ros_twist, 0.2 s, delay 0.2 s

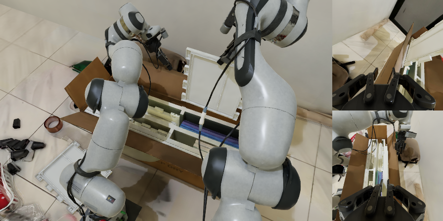R 571 -10 674, -2 43 -90, 100 1 -2, 17. L 684 256 425, -6 -70 -71, -76 -43 49, 50. Camera -109 -115 1282, 52 25 -82, 44 -90 0

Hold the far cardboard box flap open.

right_twist: {linear: {x: 0.000, y: 0.000, z: 0.000}, angular: {x: 0.01, y: -0.01, z: 0.00}}
right_gripper: {position: 0.000}
left_twist: {linear: {x: -0.001, y: -0.006, z: -0.008}, angular: {x: 0.01, y: 0.01, z: 0.00}}
left_gripper: {position: 0.010}
